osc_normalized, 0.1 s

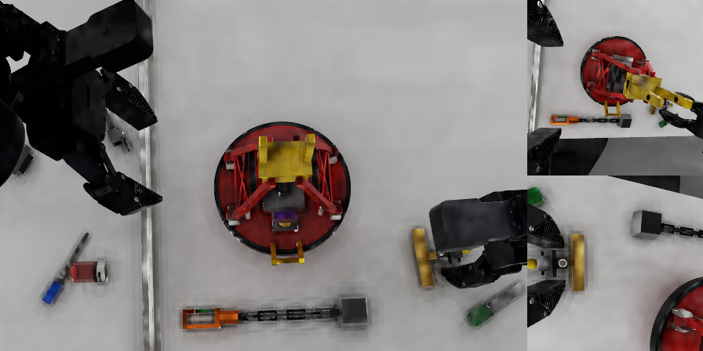R 360 -236 27, 0 34 -94, 100 5 2, 38. L 450 109 212, -22 -49 -85, -96 -5 28, 91. Camera 203 11 1071, 25 -2 -97, -8 -100 0

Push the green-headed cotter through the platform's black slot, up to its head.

[0.000, -0.006, 0.029, 0.000, 0.000, 0.000, 0.09, 0.000, 0.000, 0.000, 0.000, 0.000, 0.000, -0.83]
